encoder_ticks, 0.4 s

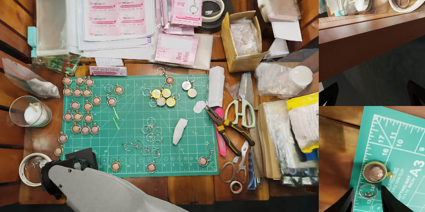R joints -34 -37 70 104 41 -47 82, 422 -56 14, 1 0 -100, 97 25 1, 34. L joints -38 18 -1 -138 -78 13 45, 365 232 146, 79 -3 -62, -62 2 -79, 89. Camera 442 -233 744, 21 -2 -98, -2 -100 2
1656,1633,2846,3231,2510,1517,2975,34,1610,2253,2032,479,1156,2196,2565,89

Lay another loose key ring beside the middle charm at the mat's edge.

1645,1615,2824,3260,2506,1469,3009,34,1610,2253,2032,479,1156,2196,2565,89
